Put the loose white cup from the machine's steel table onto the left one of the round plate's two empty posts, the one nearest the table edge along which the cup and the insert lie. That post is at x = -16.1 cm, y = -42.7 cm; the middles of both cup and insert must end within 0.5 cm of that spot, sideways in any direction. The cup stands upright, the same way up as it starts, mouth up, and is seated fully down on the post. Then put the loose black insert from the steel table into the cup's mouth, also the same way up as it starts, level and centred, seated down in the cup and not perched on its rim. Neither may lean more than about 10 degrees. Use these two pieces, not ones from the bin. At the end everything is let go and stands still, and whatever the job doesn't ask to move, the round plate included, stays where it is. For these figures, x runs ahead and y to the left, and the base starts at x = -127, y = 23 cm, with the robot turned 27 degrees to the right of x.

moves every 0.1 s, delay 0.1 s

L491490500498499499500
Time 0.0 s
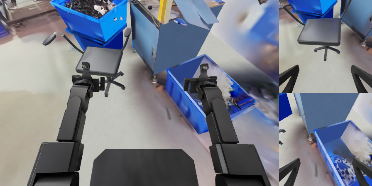C560 R574633350507555583599488501099e581606233 L439632351491556583599514501099e434606234

R498499501 L484481498496497498500
R498499501 L470460502497495498494
L463447504497494497494
L460442505498494498493
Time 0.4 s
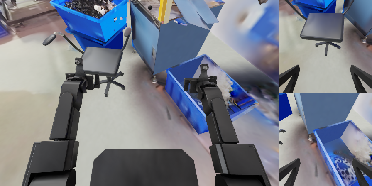C560 R574633350507555583599488501099e581606233 L432625349489564576599511505095e431605235

L461444503498494498500
L463447502497494497493
L463448502496494497495
L462447502497494498493
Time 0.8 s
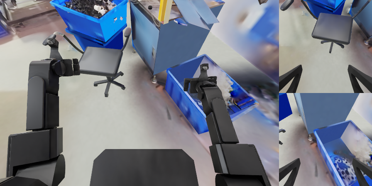C560 R574633350507555583599488501099e581606233 L417606349486571569599507513086e423600243

L462448502497494498500
L462450501496494497493
L462450502496494497500
L461452501495493497494e440452514
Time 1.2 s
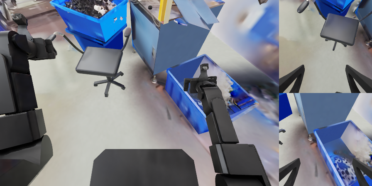C560 R574633350507555583599488501099e581606233 L403586349484577562598504520076e411591252

L461456500494493496500e410420500
L454460496489495504493
L457461498490495503495
L465462501491495498493
